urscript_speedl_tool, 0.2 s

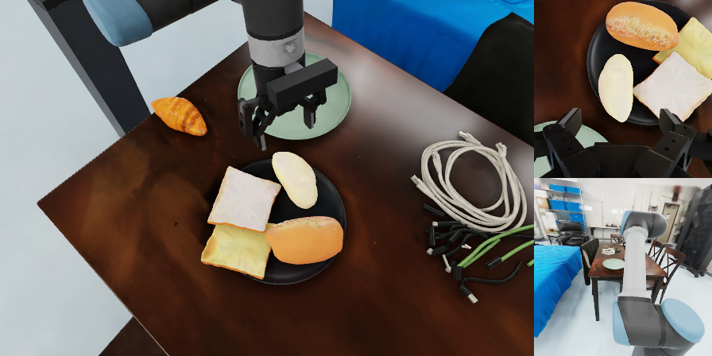R 32 504 339, 11 97 -21, -88 0 -48, 85. Camera 652, 0 89 45, 100 0 0

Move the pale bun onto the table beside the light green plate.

speedl(in_tool([0.046, -0.015, 0.026, 0.00, 0.06, -0.01]), a=5)
rq_move(0)
